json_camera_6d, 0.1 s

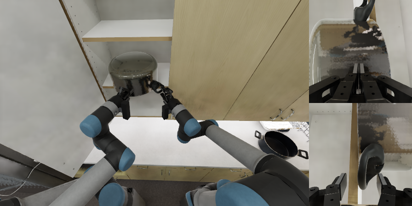R 50 -66 744, -44 -65 62, -3 -68 -73, 45. L -133 -63 676, 38 -55 75, -6 79 61, 1. Camera 1161, -2 -68 -73
{"right": {"position": [0.050, -0.066, 0.744], "rotation": [-0.897, 0.341, -0.283, -0.028, -0.681, -0.731], "gripper": 0.045}, "left": {"position": [-0.133, -0.063, 0.676], "rotation": [0.924, 0.272, -0.270, -0.055, 0.792, 0.608], "gripper": 0.001}}

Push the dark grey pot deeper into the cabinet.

{"right": {"position": [0.059, -0.054, 0.733], "rotation": [-0.897, 0.341, -0.282, -0.029, -0.681, -0.732], "gripper": 0.045}, "left": {"position": [-0.132, -0.079, 0.692], "rotation": [0.939, 0.251, -0.235, -0.067, 0.804, 0.590], "gripper": 0.000}}
